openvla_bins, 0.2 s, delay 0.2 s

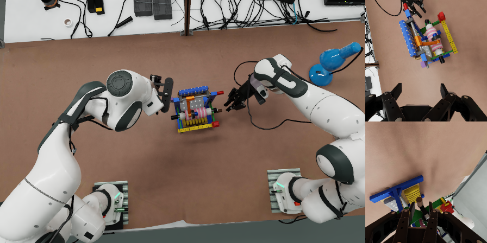R 241 -78 1066, -61 58 54, 15 76 -63, 35. L -102 -110 850, 19 -3 98, -19 98 7, 88. Camera 1203, 0 -14 -99

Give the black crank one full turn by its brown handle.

128 128 128 128 129 128 101 128 128 128 128 128 128 255
